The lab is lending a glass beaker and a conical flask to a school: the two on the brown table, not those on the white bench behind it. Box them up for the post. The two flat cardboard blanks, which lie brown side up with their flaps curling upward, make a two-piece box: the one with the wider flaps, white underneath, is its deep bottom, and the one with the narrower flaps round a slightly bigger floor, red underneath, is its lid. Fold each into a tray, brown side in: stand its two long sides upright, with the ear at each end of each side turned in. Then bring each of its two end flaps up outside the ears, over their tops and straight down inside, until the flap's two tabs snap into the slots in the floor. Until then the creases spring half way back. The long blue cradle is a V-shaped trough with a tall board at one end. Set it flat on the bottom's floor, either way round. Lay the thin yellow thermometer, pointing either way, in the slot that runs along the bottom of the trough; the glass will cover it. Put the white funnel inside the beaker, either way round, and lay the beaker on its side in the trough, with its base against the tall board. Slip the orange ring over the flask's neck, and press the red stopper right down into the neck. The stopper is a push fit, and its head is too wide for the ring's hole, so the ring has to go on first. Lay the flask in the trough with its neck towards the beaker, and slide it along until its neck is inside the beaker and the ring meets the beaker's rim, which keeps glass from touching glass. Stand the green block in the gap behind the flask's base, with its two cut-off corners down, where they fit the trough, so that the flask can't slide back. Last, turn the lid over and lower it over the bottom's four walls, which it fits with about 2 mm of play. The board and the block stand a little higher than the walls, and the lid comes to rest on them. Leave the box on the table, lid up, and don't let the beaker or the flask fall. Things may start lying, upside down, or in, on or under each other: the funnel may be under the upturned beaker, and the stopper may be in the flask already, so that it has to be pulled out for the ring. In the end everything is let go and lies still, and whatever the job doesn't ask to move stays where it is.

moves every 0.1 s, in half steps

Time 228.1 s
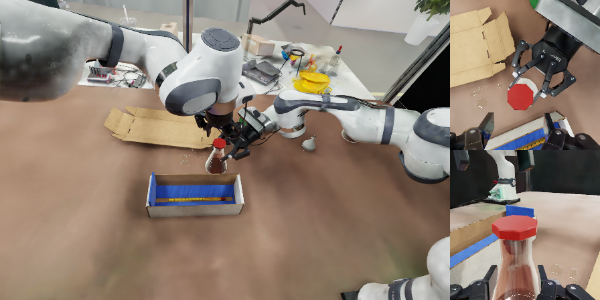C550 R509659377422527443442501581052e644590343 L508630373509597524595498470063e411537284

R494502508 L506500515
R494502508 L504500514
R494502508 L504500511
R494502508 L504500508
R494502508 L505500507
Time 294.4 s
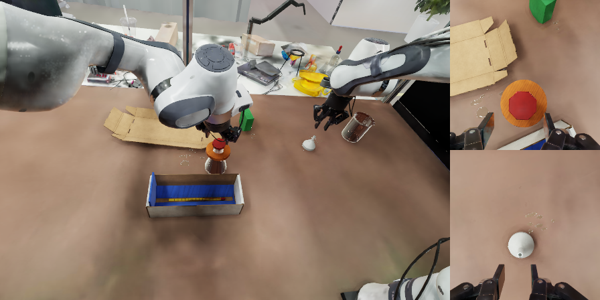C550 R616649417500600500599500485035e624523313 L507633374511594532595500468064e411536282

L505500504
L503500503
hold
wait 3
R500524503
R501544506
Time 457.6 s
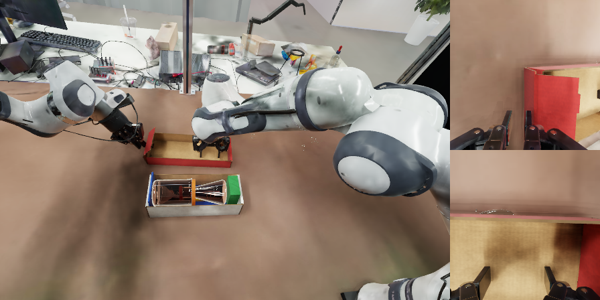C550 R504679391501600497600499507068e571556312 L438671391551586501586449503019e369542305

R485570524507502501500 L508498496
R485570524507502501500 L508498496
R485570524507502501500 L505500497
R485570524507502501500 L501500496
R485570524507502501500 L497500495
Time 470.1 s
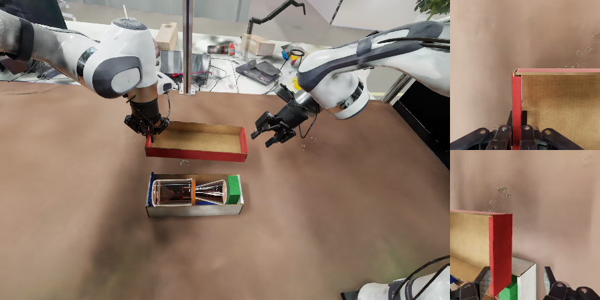C550 R543637377446584493584554507068e613513291 L452642374500600499600500505009e394526283

R516494484501504524505 L503460409503494500490
R515492479500504528500 L506458401503494500490
R516494487499504523500 L504464417504494498490
R517492486498504524500 L505462416506494499490
R516490484498504527500 L505460413506494499490
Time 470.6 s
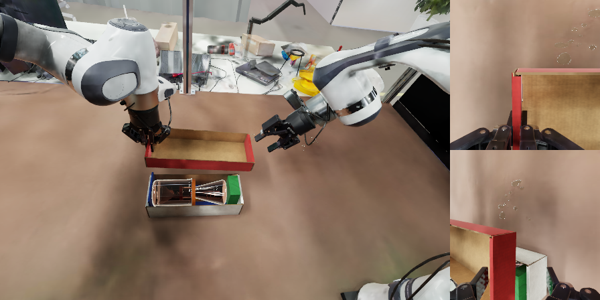C550 R544634372433574492574567506072e616511289 L456637360499600497600501507010e391519275

R517490480499504530500 L508458405506494499490
R519496490499504523500 L504464423506494499490
R520496488499504523500 L504462420506494499490
R520494485498506527500 L502462416506494499490
R520492483499506530500 L504460407506494499490
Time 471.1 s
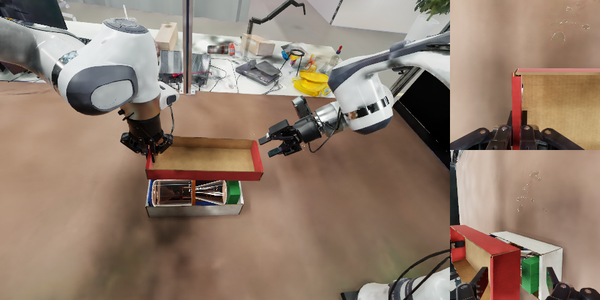C550 R544632365421560491560580506072e619511287 L460632347500600497600500509010e388515267

R523496491498506524500 L500466422506494499490
R527494483497506529500 L493474445506496499490
R528490476495506537500 L486482470504496501490
R528488466496506546500 L483490486504496501490
R533490463495506550500 L485492490504496501490
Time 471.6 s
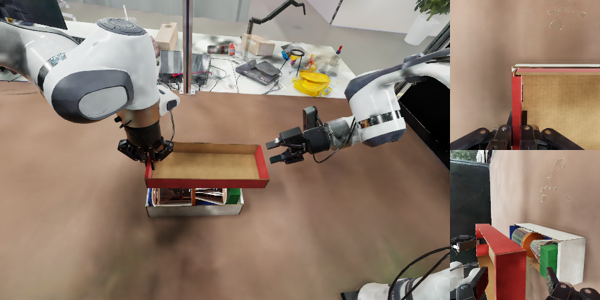C550 R546628357409539489539592504072e622511288 L461629339500600498600500509010e386512262

R532494467495506547500 L485494493504496501490
R529502475494506542500 L485492493504496501490
R524510484495506535500 L488492495
R520518498496506520500 L491492498
R517522504494506516500 L494496501
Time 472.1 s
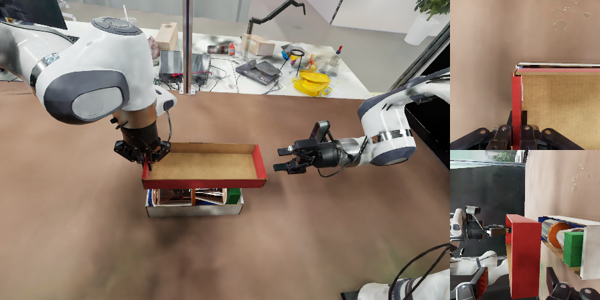C550 R549623348402514489514599503072e623512293 L460628338499600499599501511010e385511260

R516520506494504513500
R516518506494504513500 L502502504
R519522505494506513500 L503504505
R519522505494506513500 L505504504
R519524505494506513500 L505502504
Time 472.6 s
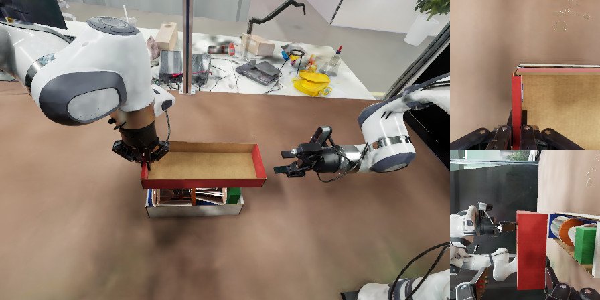C550 R549621345401504488503600502072e623514297 L459628338500600500599500511010e384511259

R518526510494506511500 L503502503
R517528514495506506500 L503502503
R516530518494506501500 L503502503
R515530520496504499500 L503502503
R513528521495504496500 L503502503
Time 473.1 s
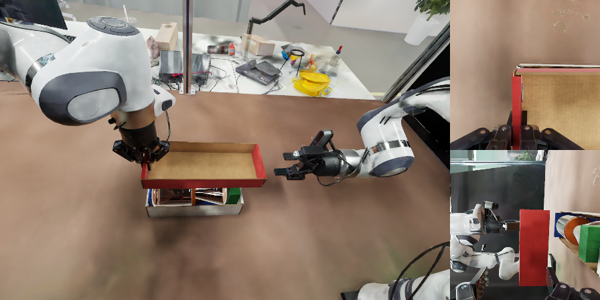C550 R550622344401499489499600502072e623515300 L459628338500600500599500511010e384511260

R513528521495504496500 L503502503
R512526520495504496500 L503502503
R507520516 L503502503
R501514511 L503502503
R496506507 L503502503
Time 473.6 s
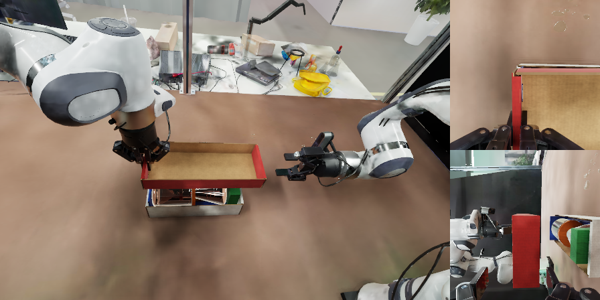C550 R552625346400500491500600500072e623517302 L459628338500600500599500511010e384511260

R495500503 L503500503
R496496499
R495496496 L503498503
R497496495
R497496495
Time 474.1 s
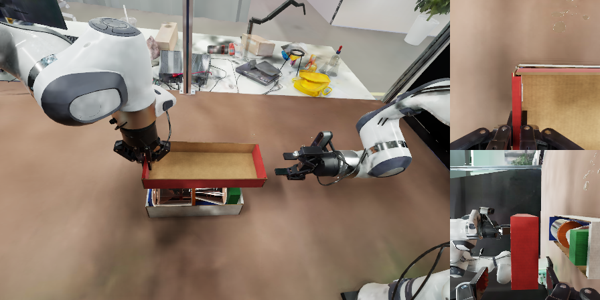C550 R552625347400500491500600500072e622517303 L460628339500600500599500511010e384511260

R498496496
R500496497
hold
hold
hold
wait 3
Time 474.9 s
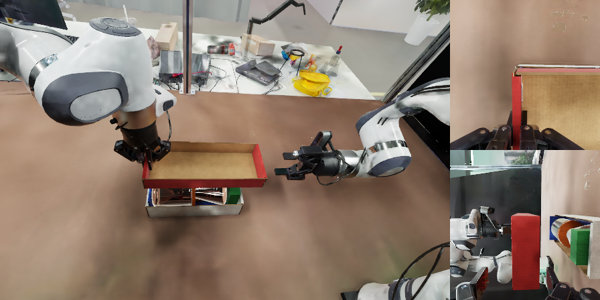C550 R551625347400500490500600500072e622517303 L460628339500600500599500511010e384511260

hold
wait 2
R501502498
R492514506502498504500
R483524514501498508500
R483524514501498508500
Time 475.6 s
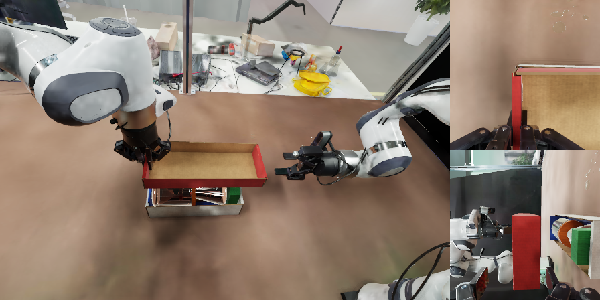C550 R551625347400500490500600499072e622517303 L460628339500600500599500511010e384511260

R483524514502496507500
R485520511502496507500
R488514511503496505500
R471510507505498507500
R458508504505498507500
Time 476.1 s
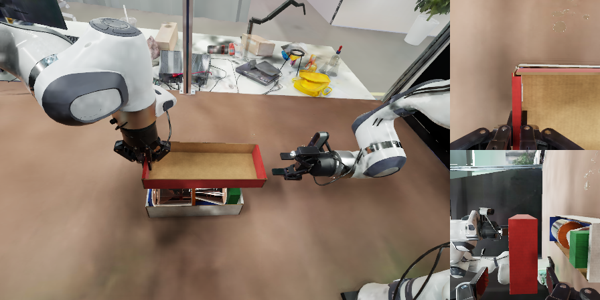C550 R549626348400498490499600499072e621518305 L460628338500600500599500511010e384511260

R457508501503498505500
R457508498
R463510501
R466510503
R475512505
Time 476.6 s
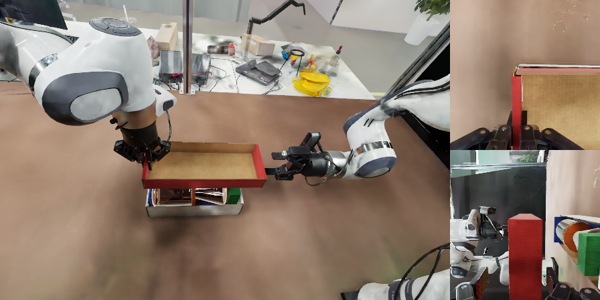C550 R543625347401496489496600499072e619519306 L460628338500600500599500511010e384511260

R478514505
R479516506
R478516505
R475516505
R473516504
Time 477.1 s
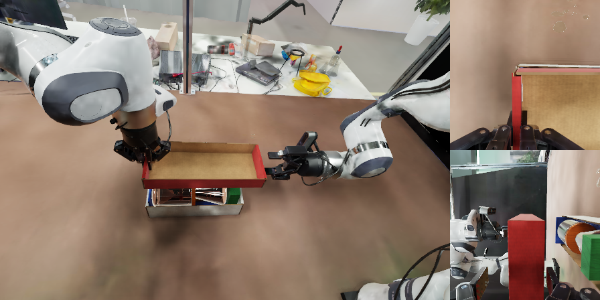C550 R540625346401496490496600499072e618519306 L460628338500600500599500511010e384511260

R479516503
R486516504
R491516505
R494516508
R494516508
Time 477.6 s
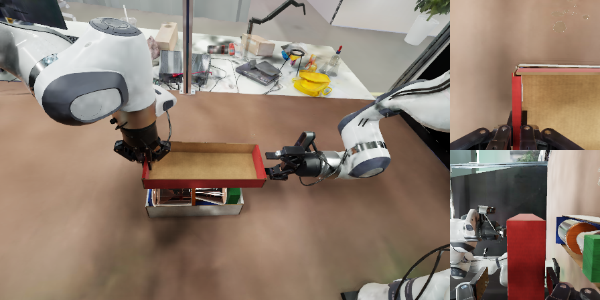C550 R538625346401496489496600499072e617519306 L460628338500600500599500511010e384511260

R494516508
R495514506501500498460
R495512503501498498460
R496508502500498500460
R499504502500500500460
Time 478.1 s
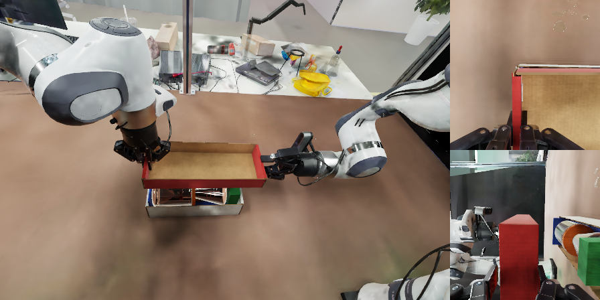C550 R537628347401497489497600500049e617520307 L460628338500600500599500511010e384511260

R500500500500500500460
R501496498500500500460
R503496500500500500460
R503496500500500500460
R501496498
R501496498
R501496498
R501496498
R501496498
R501496498
R501496498
R501496498
R501496498
R501496498
R501496498
R501496498
R501496498
R501496498
hold
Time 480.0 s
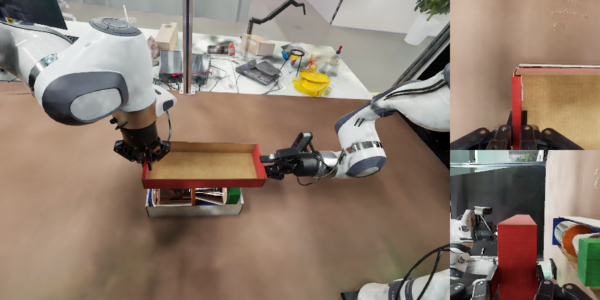C550 R537627347401497489497600500047e616520307 L460628338499600500599501511010e384511260

hold
hold
L500500500500500500514
L500500500500500500508
L500500500500500500507
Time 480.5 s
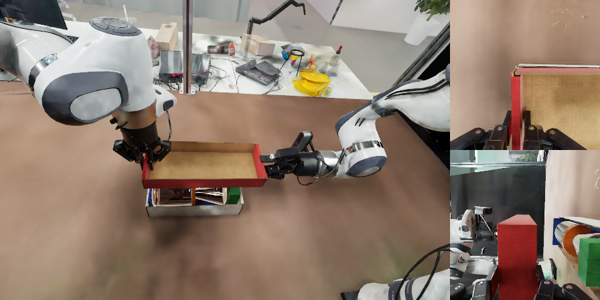C550 R537627347401497489497600501047e617520307 L460628338500600500599500511017e384511260

hold
hold
hold
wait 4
L499500502500500500518
L499500502500500500518
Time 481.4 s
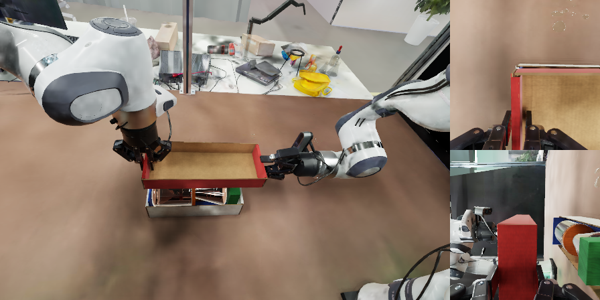C550 R537627347401497489497600500047e617520307 L460628338500600500599500511024e384511260

L499500502500500500515
L499500502500500500506
hold
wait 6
L500468500
L500434500
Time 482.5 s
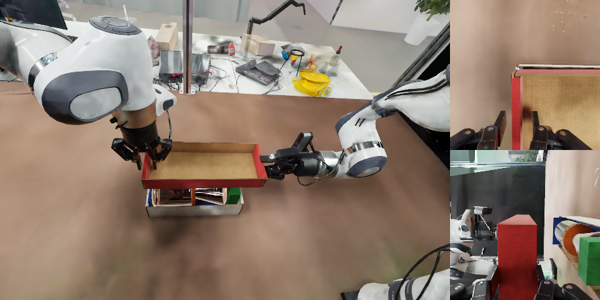C550 R537627347401497489497600500047e617520307 L460627339499600500599501511035e384511260

L487412503
L476402506
L450424516
L430448522
L421472526
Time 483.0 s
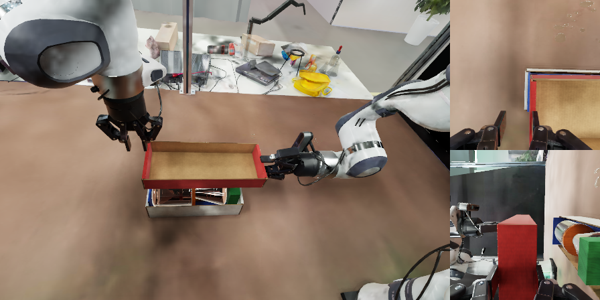C550 R537627347401497489497600500047e617520307 L453612343499600501599501512035e379509255

L416486526
L416494524
L414496520
L412494518
L411492517
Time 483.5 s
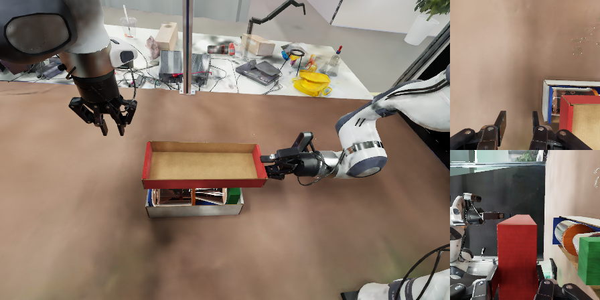C550 R537627347401497489497600500047e617520307 L437609351498600501599502512035e375508254

L411492517
L412492518
L412492518
L414492520
L414494520
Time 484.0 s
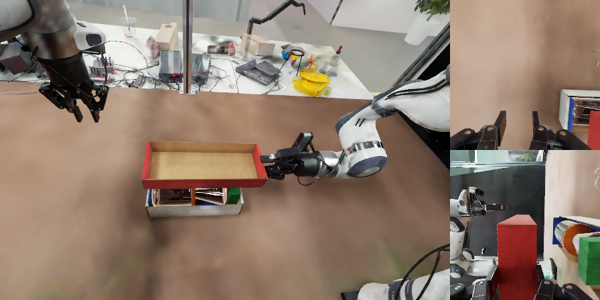C550 R537627347401497489497600500047e617520307 L420607358499600501599501512035e372507252

L414494520
L421494517
L443496510
L452496507
L464496506
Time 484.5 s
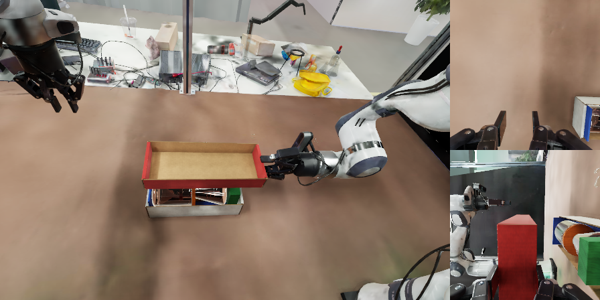C550 R537627347401497489497600500047e617520307 L406605363499600501599501512035e369507252

L466496506
L469496506
L474496507
L478496505
L483496504
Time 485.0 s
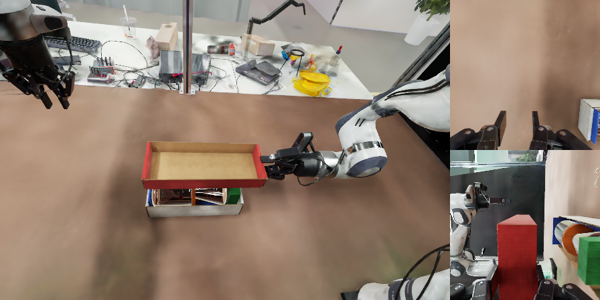C550 R537627347401497489497600500047e617520307 L400605365499600501599501512035e368507252

L483496504
L485496506
L485496506
L490498502
hold
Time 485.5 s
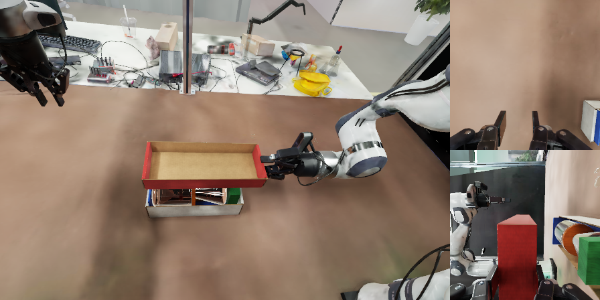C550 R537627347401497489497600500047e617520307 L397604366499600501599501512035e368507252

hold
hold
hold
hold
hold
hold
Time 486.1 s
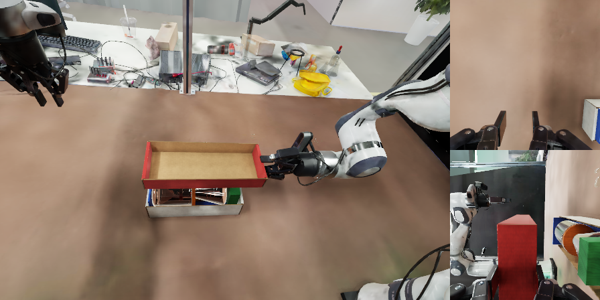C550 R537627347401497489497600500047e617520307 L397604365499600500599501511035e368507252

hold
R500500500484500500490
R500500500468498497490
R502500501454498496490
R502498501448498494490
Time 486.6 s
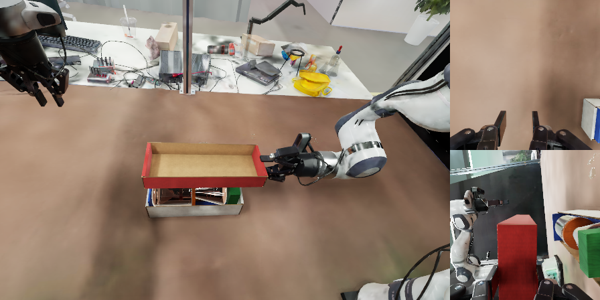C550 R537627347401496489498599486047e617520307 L397604365500600500599500511035e368507252

R502496501444498493490
R500496500444498493490
R498496499443498494490
R498496499443498494490
R498494499443498494490
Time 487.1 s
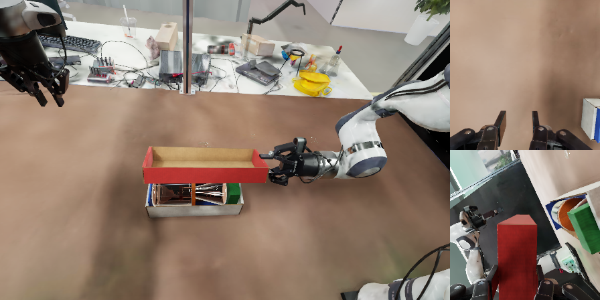C550 R538627347401496489502588453047e617520308 L397604365500600500599500511035e368507252

R498494499441498493490
R498494499441498493490
R497494497441498493490
R497494497444498493490
R497494497444498493490
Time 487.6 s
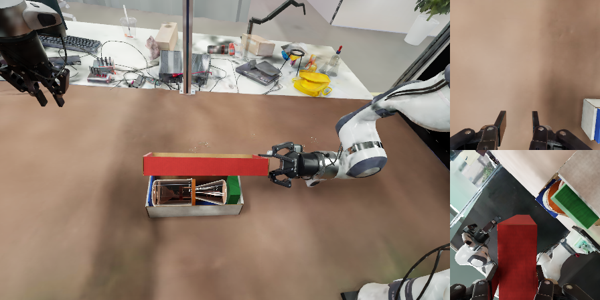C550 R538627347401496489506566425047e617520308 L397604366500600500599500511035e368507253

R497494497442498491490
R498494499442498491490
R498494499442498491490
R498494499442498491490
R498494499442498491490
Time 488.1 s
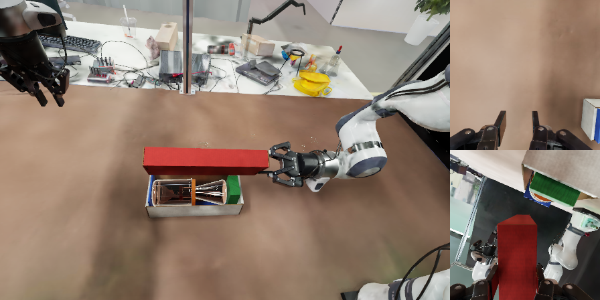C550 R538627347401495489509536407047e617520308 L397604366500600500599500511035e368507253

R497494497442498491490
R497496497442498491490
R497496497442498491490
R498496499442498491490
R498498499442498491490
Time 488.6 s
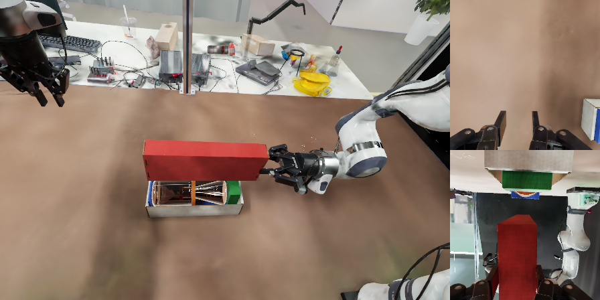C550 R538627347401495489511501401047e617520308 L397604366500600500599500511035e368507253

R498500499442498491490
R498500499441498490490
R497502497441496490490
R497502497441496490490
R497504497444496490490
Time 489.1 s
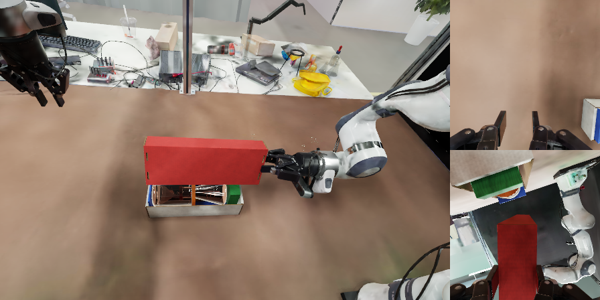C550 R538626347401495489512466407047e618520308 L397604366500600500599500511035e368507253

R498504499444498490490
R498506499444498490490
R498506499442498488490
R497508497441498490490
R497508497442498488490
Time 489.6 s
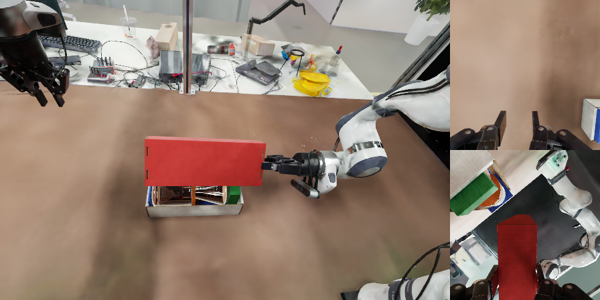C550 R538626347401494489512435425047e618521308 L397604366500600500599500511035e368507253

R493522496442498488490
R488534495442498488490
R484548494443500487490
R481556495442500486490
R478558498442502486490
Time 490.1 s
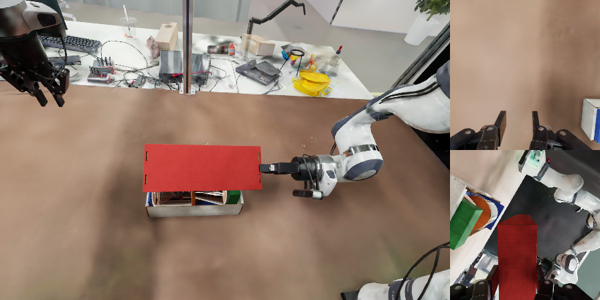C550 R537631345401496488509413452047e617523311 L397604366500600500599500511035e368507253

R477558502441502487490
R475554505445504488490
R476550506452504489490
R479544506459504490490
R484532507472504490490
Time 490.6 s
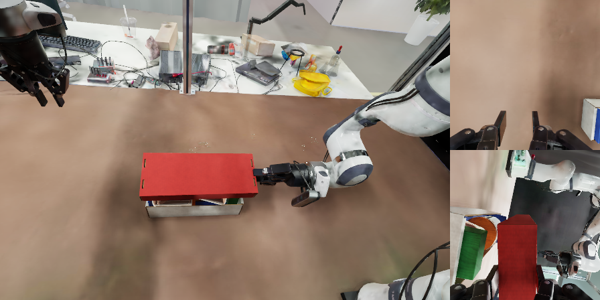C550 R534639344401497488506402480047e615527316 L397604366500600500599500511035e368507253

R485528509476504491490
R485526509478504492490
R485526506476504491490
R483528504476504491490
R483530504476504491490
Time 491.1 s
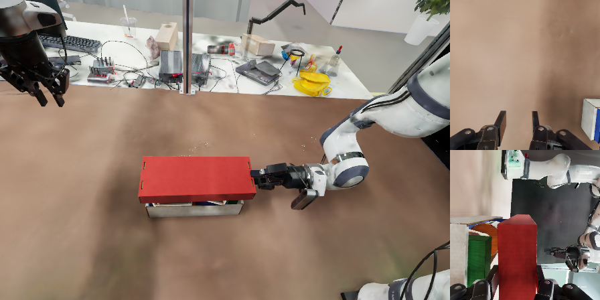C550 R533642344401497489503400494047e614529318 L397604366500600500599500511035e368507253

R485524506484504492490
R488518505489504494490
R489514507495504493490
R491512508495504493490
R491510508497504495490
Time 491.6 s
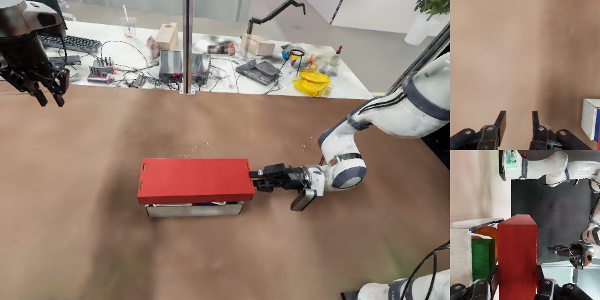C550 R532643344401498489503400499047e614530319 L397604366500600500599500511035e368507253

R491510508498504493490
R492508504499504494490
R494504501
hold
hold
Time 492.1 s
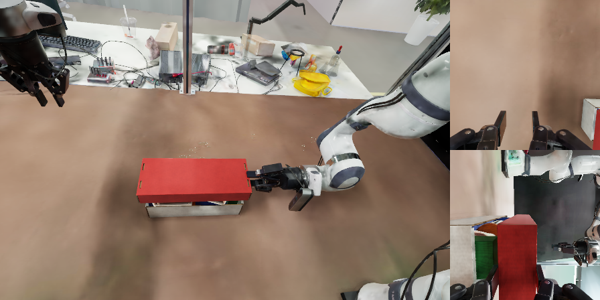C550 R531645345400500491500400500047e613530319 L397604366500600500599500511035e368507253

R501496498
R503496497
R501496496
R501496496
R499496494504500498490
R498498490505500497490
R496498486509500495490
R496500483512500495490
R495500481515500494490
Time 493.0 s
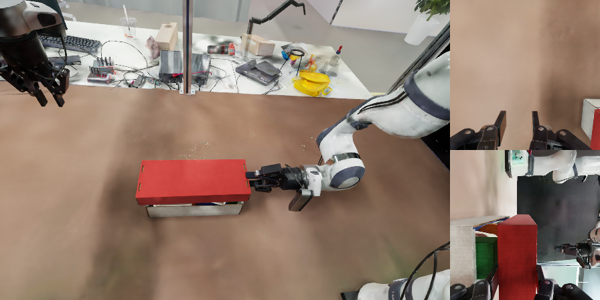C550 R531645344400503491498400497047e613529317 L397604366500600500599500511035e368507253

R495500481515500494490
R497500485513500497490
R499498489510500498490
R501504493506500499490
R501512496
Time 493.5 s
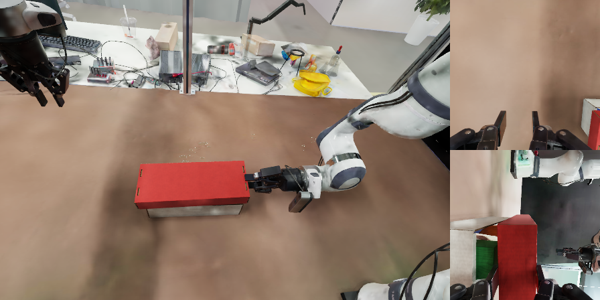C550 R530645342401505491495400494047e612527315 L397604366500600500599500511035e368507253

R501518496
R501522496
R501522496
R500526497
R500530497
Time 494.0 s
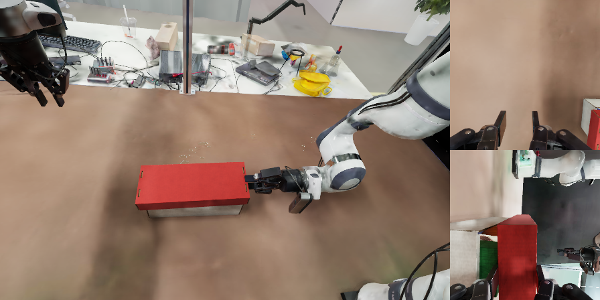C550 R530646342401506491495400493047e612528316 L397604366500600500599500511035e368507253

R498526499
R498524499
R497520500
R499516502
R497516503
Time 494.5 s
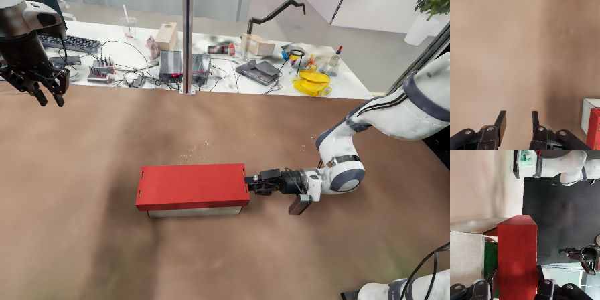C550 R530648342401506491494400493047e612528317 L397604366500600500599500511035e368507253

R497516503
R497514503
R497510503
R499504502
hold
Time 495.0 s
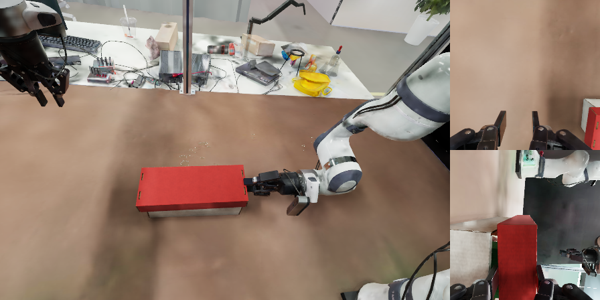C550 R530650342401506491495400492047e611530319 L397604366500600500599500511035e368507253

R500496500
R501494498
R501494498
R506494502
R508494506502502501490
R511492509
R512492510
R514492511
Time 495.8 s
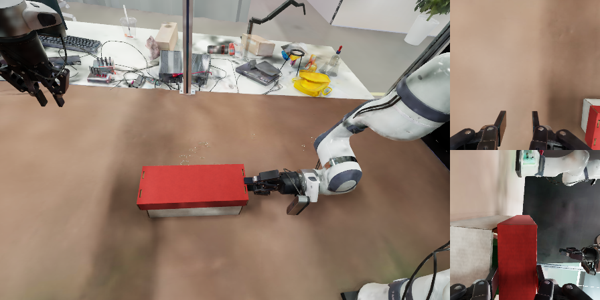C550 R530650343400505492495400491047e612531319 L397604366500600500599500511035e368507253

R514492511
R512492510
R512494507
R511496506497500503490
R508500506493500502490
